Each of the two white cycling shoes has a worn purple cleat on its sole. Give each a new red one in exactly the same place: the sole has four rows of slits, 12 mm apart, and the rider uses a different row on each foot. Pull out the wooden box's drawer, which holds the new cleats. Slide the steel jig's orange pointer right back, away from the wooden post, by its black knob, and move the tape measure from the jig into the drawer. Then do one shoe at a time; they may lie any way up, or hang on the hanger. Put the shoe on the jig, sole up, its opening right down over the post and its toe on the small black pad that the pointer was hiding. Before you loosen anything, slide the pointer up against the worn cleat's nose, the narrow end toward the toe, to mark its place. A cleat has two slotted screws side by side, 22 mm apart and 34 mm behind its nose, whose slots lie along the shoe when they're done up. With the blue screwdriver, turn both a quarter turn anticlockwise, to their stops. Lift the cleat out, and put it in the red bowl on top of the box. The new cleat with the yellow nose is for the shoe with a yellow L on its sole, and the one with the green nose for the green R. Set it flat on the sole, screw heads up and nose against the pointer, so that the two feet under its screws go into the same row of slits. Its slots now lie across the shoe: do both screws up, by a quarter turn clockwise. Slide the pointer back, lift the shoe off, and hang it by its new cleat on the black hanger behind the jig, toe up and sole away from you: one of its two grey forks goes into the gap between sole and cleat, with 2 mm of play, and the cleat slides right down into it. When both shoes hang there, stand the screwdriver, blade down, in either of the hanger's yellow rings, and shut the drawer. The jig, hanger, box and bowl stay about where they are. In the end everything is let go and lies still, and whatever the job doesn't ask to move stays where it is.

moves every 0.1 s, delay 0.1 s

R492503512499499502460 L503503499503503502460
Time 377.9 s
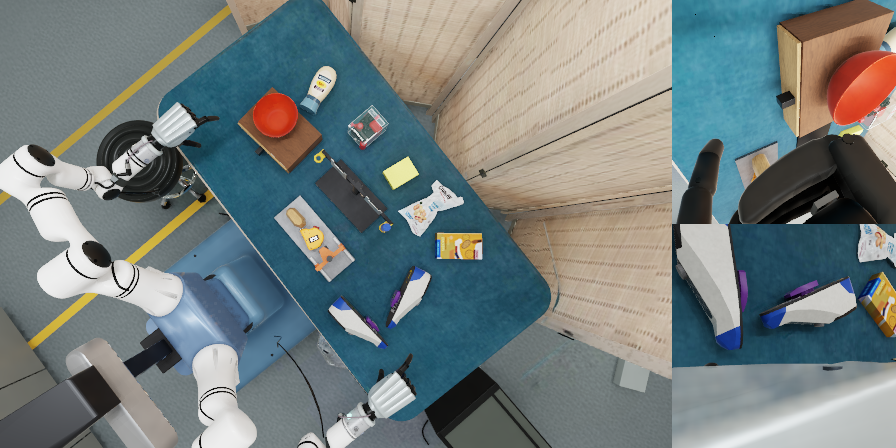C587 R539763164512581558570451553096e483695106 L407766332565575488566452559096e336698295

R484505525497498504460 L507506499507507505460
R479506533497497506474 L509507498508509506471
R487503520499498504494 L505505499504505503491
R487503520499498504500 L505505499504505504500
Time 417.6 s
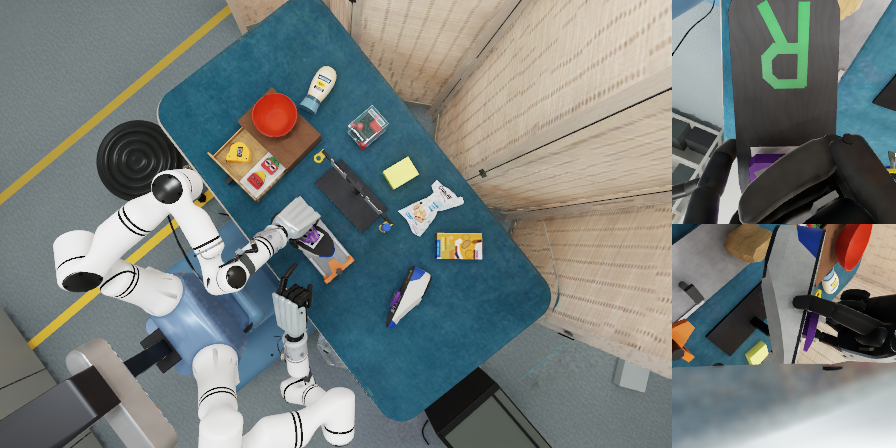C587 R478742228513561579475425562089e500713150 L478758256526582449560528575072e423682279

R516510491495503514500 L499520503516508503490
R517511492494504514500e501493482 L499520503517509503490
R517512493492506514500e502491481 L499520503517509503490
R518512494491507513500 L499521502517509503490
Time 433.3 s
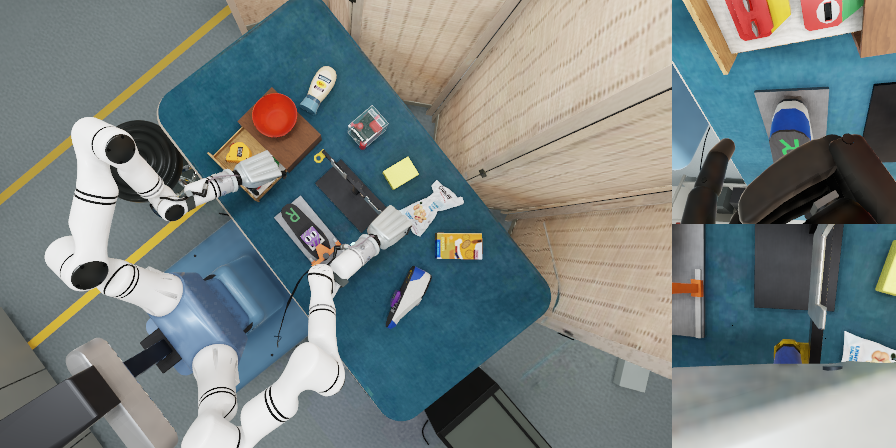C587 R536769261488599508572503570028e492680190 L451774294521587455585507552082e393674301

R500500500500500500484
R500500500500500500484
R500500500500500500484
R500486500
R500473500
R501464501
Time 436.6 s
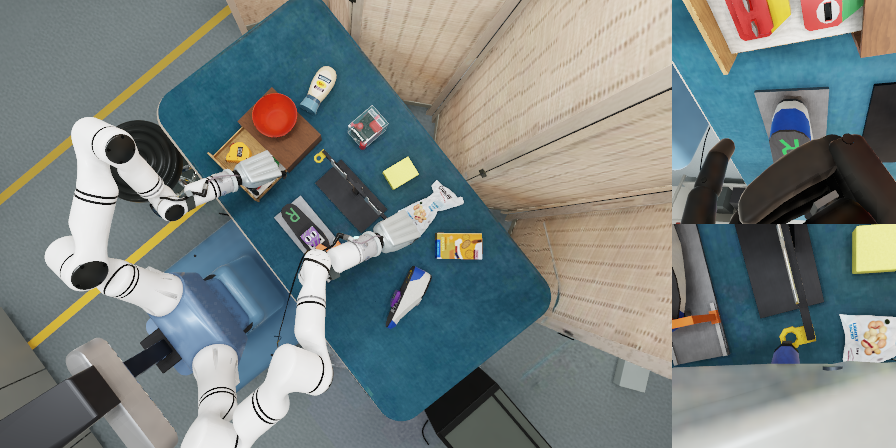C587 R536755259485597517590506543021e485670195 L451774294521587455585507552082e393674301

R500509503497506498490
R498510503
R500512500
R501513499
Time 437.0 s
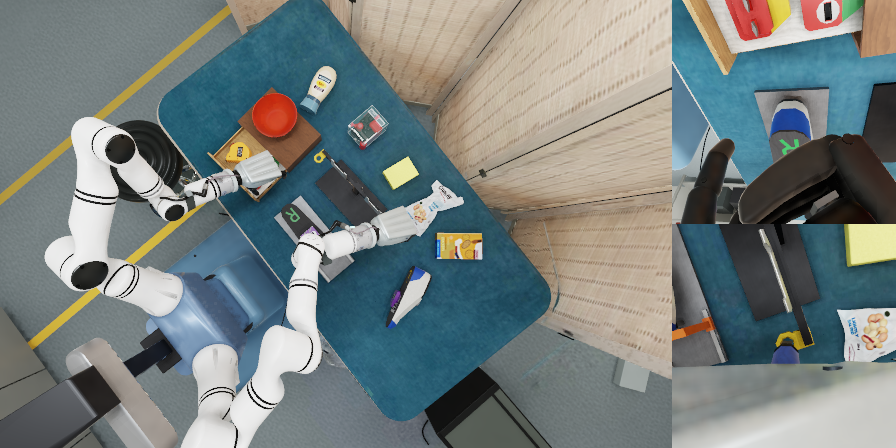C587 R536758261489598515593505537021e481677201 L451774294521587455585507552082e393674301

R500516499
R500516499
R500514499
R500512499
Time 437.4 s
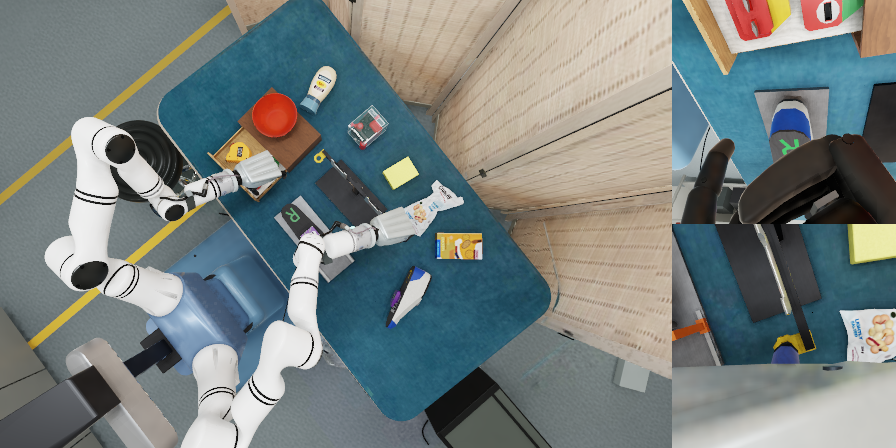C587 R536763261489598515593505537021e481680202 L451774294521587455585507552082e393674301

R500510500
R500509500
R500508500
R500509499
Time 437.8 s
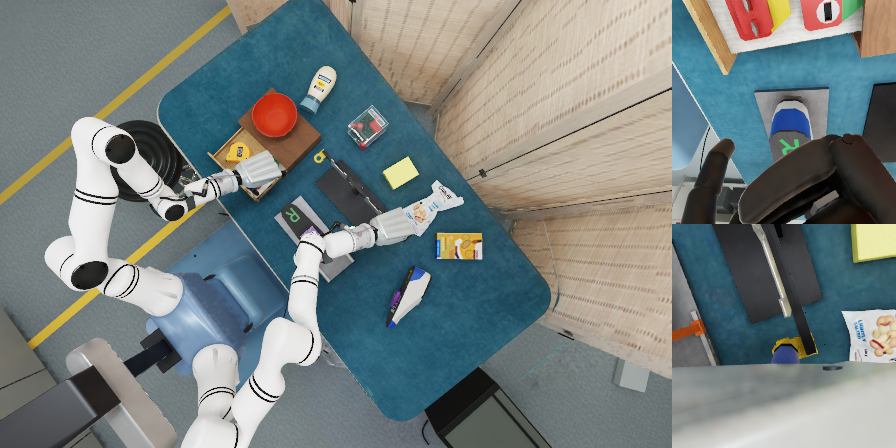C587 R536767261489598515593505537021e480683203 L451774294521587455585507552082e393674301

R500508499
R500505499
hold
hold
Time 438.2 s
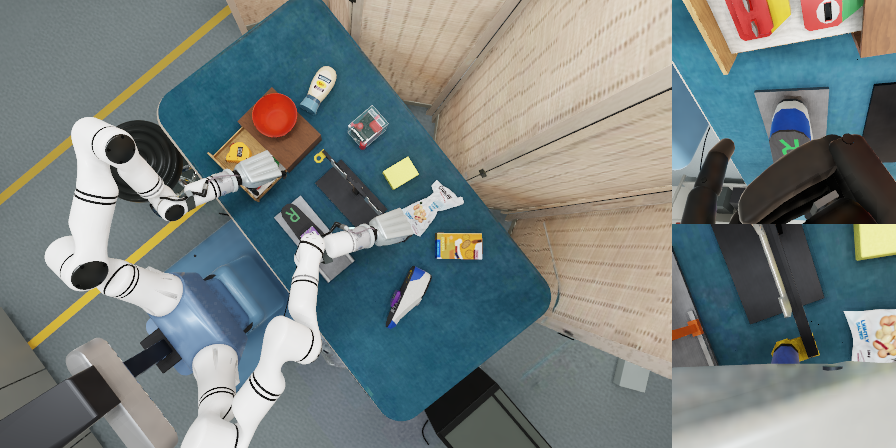C587 R536769261489598514593505537021e480685203 L451774294521587455585507552082e393674301

hold
R500501500500500500522
R500501500500500500522
R500500500500492499515
R500500500500485499505
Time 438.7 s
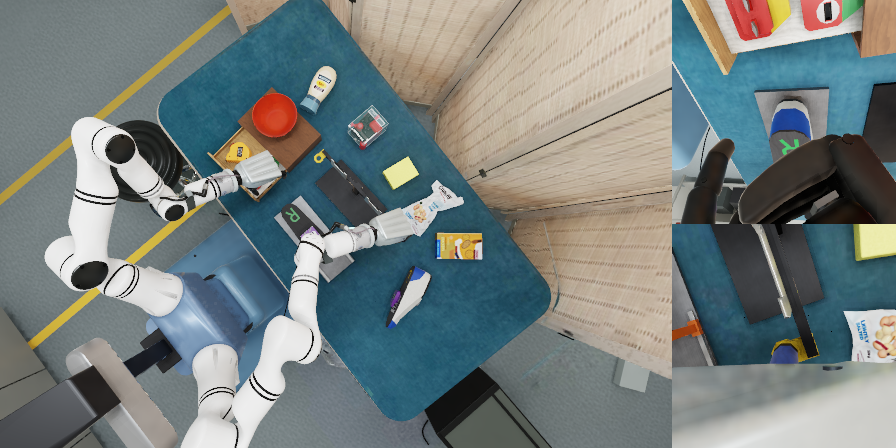C587 R536769261489598515592505539030e481684202 L451774294521587455585507552082e393674301

R501500497499482499500
R501499497499482499500
R500500497498482499500
R500500498499482499500
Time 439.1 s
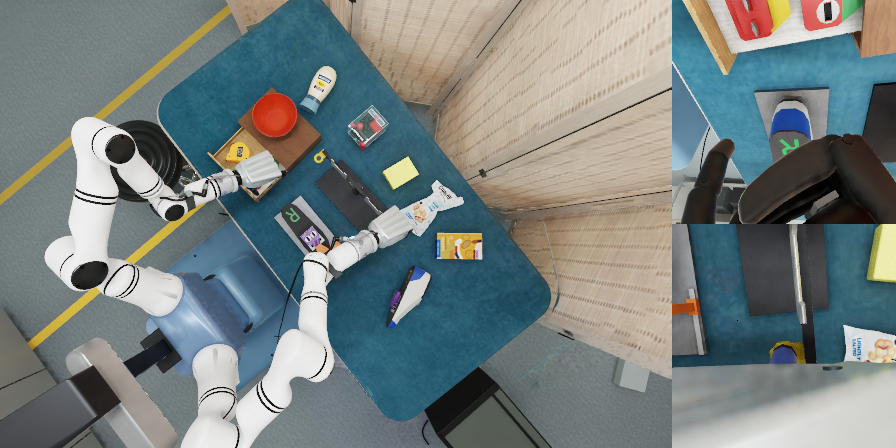C587 R536769261487599511580503560030e487680195 L451774294521587455585507552082e393674301

R501500498499482499500
R501500497499482499500
R501500497499482500500
R501500498499482500500
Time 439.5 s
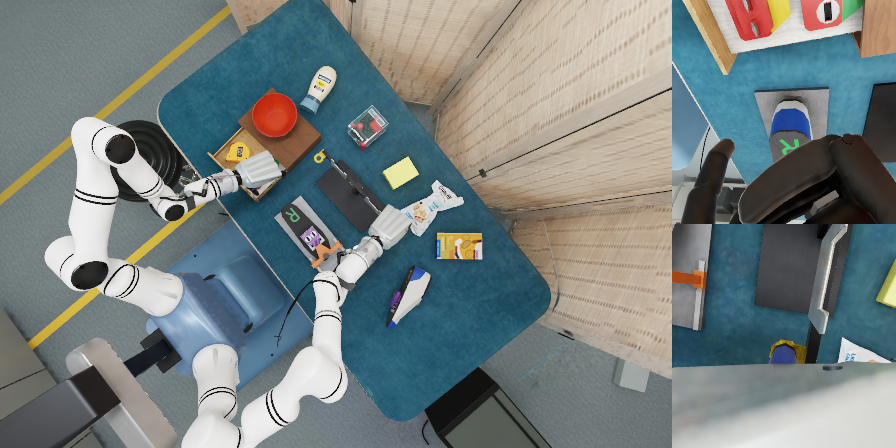C587 R536769261486599507561503579030e494678186 L451774294521587455585507552082e393674301

R501499498500483499500
R501499499500483499500
R502498499500490500500
R503498499
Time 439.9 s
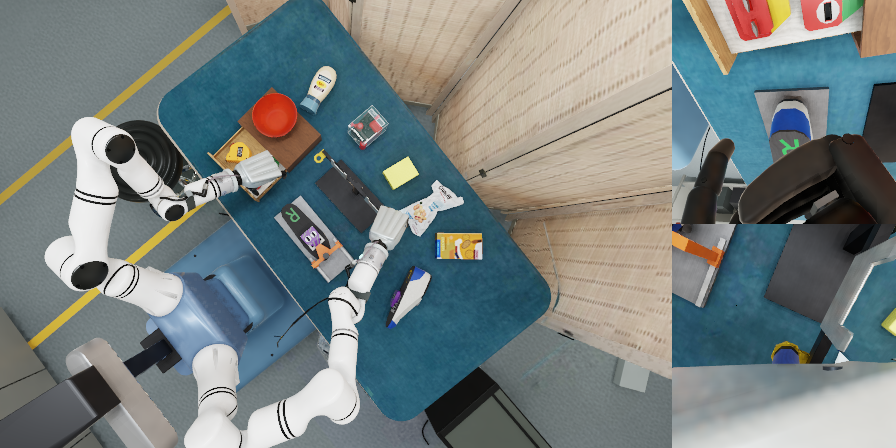C587 R535770261486599502541504591030e500681176 L451774294521587455585507552082e393674301

R502498501
R501498500
hold
hold
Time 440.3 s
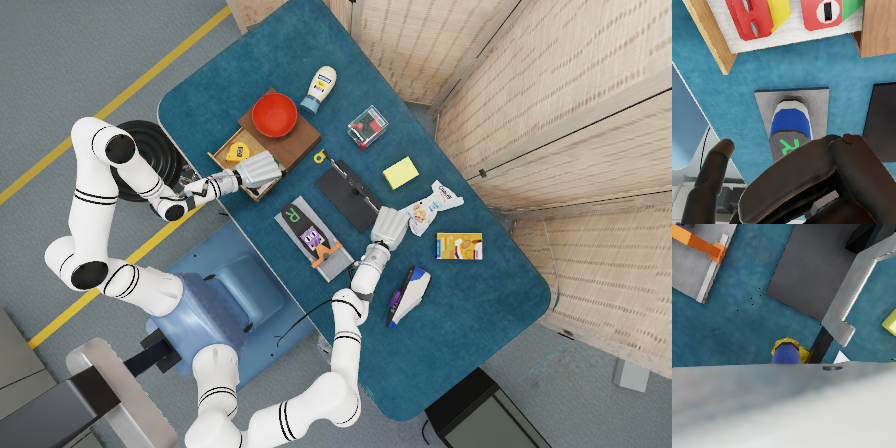C587 R536770260486599502540504592030e500682175 L451774294521587455585507552082e393674301

R500499501501500500465
R500500500500500500465
R500500500500500500484
R499500500500500500484
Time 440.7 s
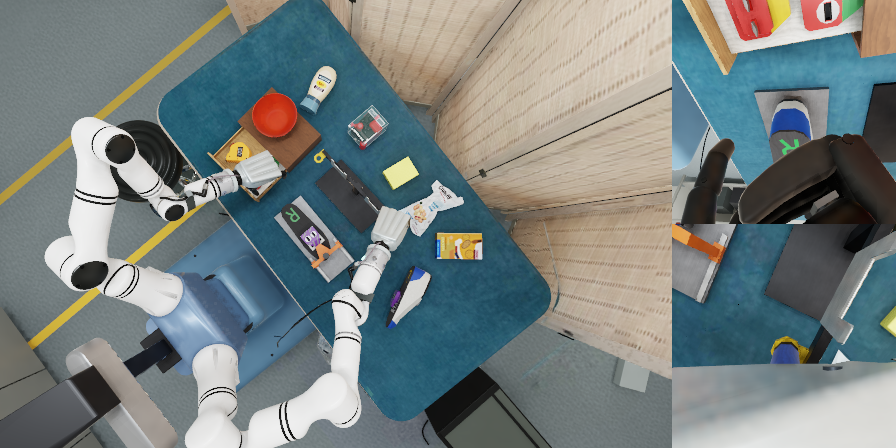C587 R536769260486599503540503592021e500681175 L451774294521587455585507552082e393674301

R499500500500500500484
R500500500500508500490
R500500500500515500490
R499500501500517499490
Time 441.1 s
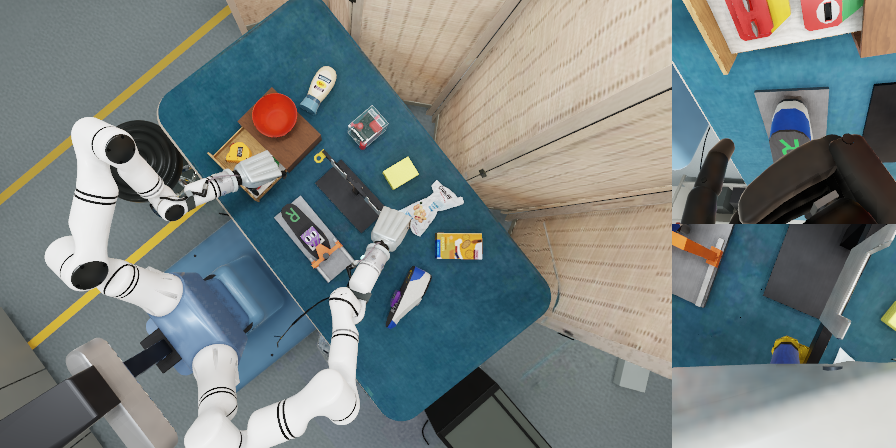C587 R536769260485599504547503588021e499680178 L451774294521587455585507552082e393674301

R499501501499517499490
R499501500499518500490
R499500501500518500490
R499500501500518499490
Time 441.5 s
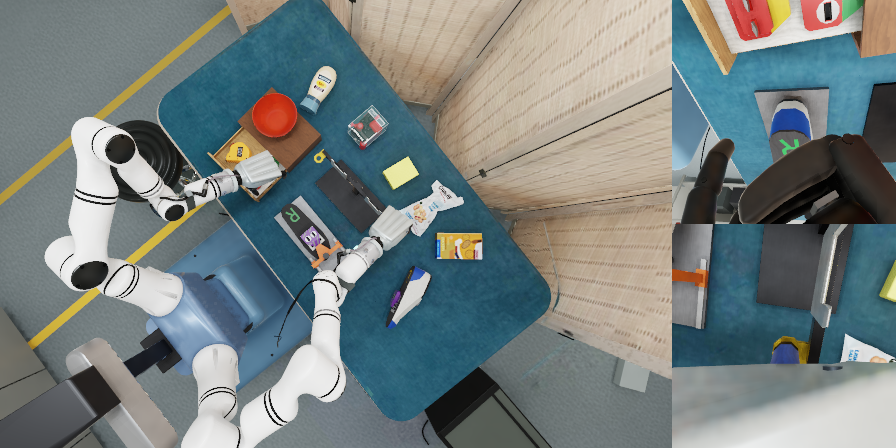C587 R536769260487599507568504573021e491677190 L451774294521587455585507552082e393674301

R499500501500518499490
R499500501500518500490
R499500501500518500490
R499501501501518500490
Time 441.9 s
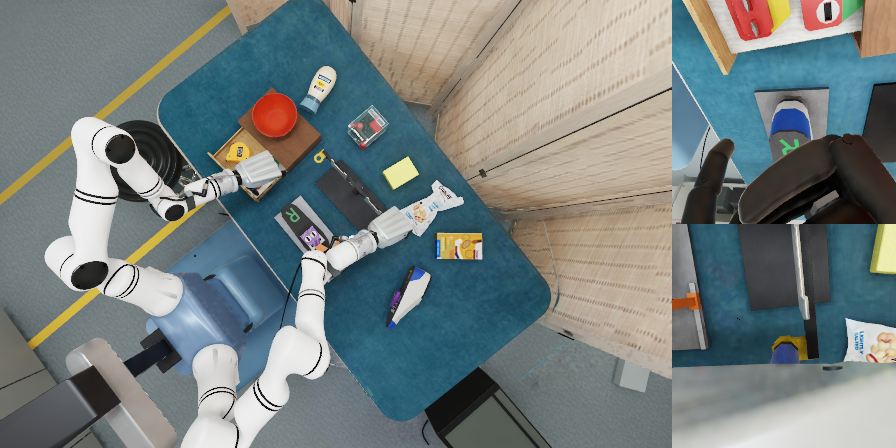C587 R536769260489599509584504554021e484680199 L451774294521587455585507552082e393674301

R499501501501518500490
R499501501500511500490
R499501501501504500490
hold
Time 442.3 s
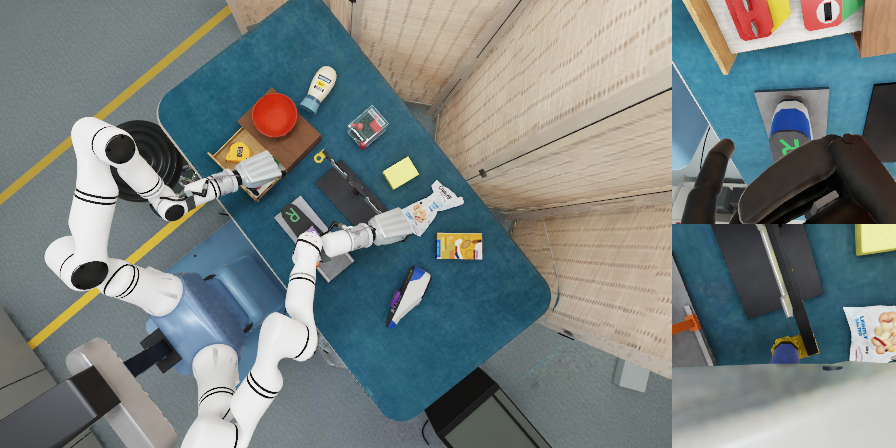C587 R536769260491599512593504537021e478685204 L451774294521587455585507552082e393674301

hold
hold
hold
R500500500500500500522
R500500500500500500522
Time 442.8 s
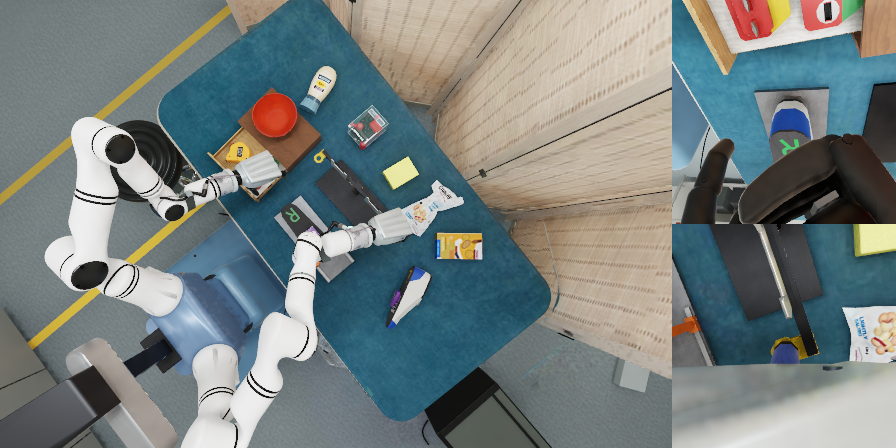C587 R536769260491599512593503537021e479685204 L451774294521587455585507552082e393674301

R500500500500493500517
R500500500500485500505
R502500497499482500500
R502499497499482500500
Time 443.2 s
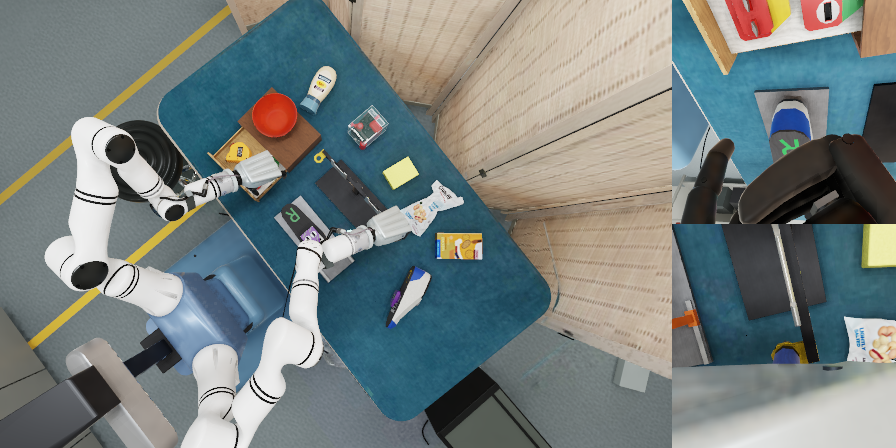C587 R536769261490599512587503549030e482682201 L451774294521587455585507552082e393674301

R501500498499482500500
R501500498499482500500
R502500497499482500500
R502499497500482500500
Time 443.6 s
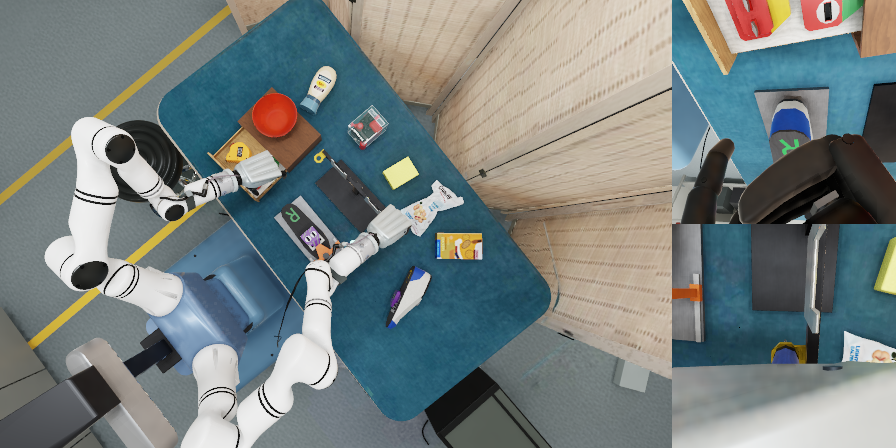C587 R535769261488599508571503570030e489678193 L451774294521587455585507552082e393674301

R502499497500483500500
R502500497500483500500
R502500498500482500500
R502500498500482500500
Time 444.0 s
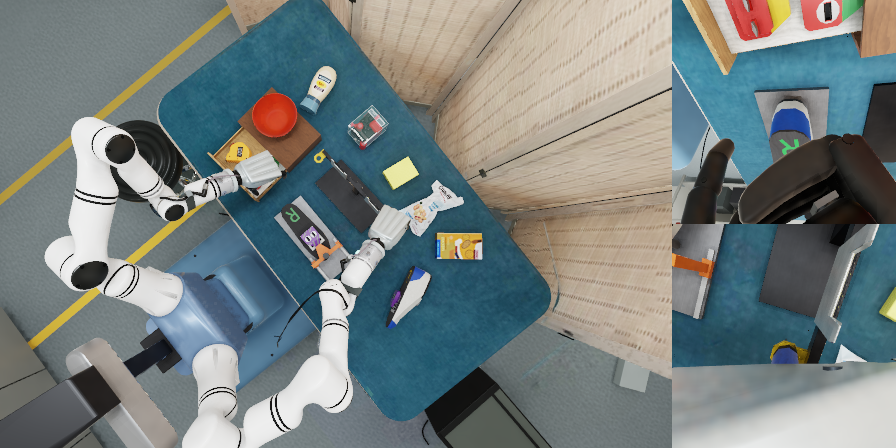C587 R535770261486599505550503586030e496678183 L451774294521587455585507552082e393674301

R504498498500491500500
R504498498
R502498500
R502499500
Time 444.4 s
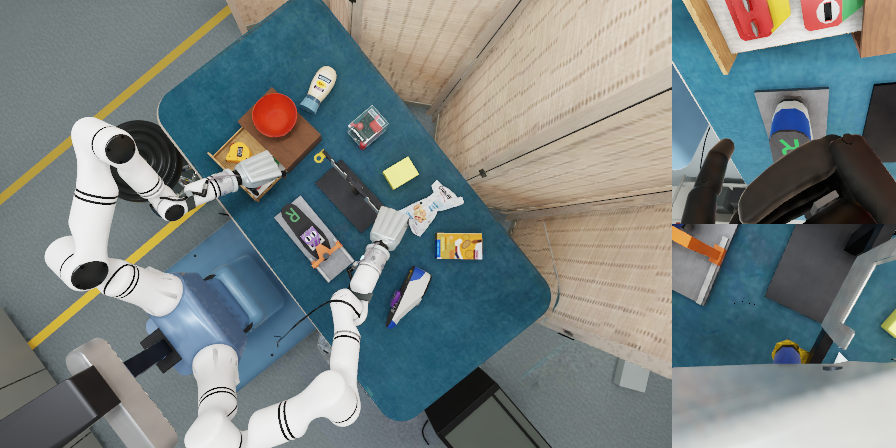C587 R535770261485599503540503592030e500681176 L451774294521587455585507552082e393674301

R502499500
R502499500
hold
hold
R501500500500500500466
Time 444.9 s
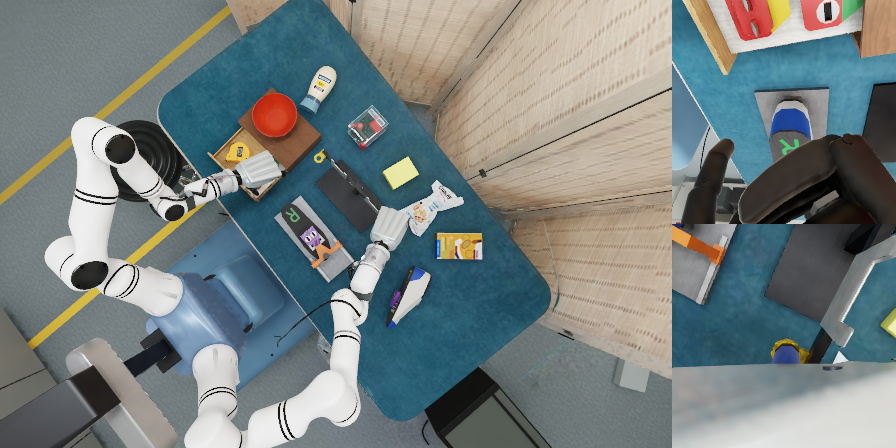C587 R536769261486599503540503592030e500681176 L451774294521587455585507552082e393674301

R500500500500500500466
R500500500500500500484
R500500500500500500484
R500500500500500500484
R500485500
R500470500
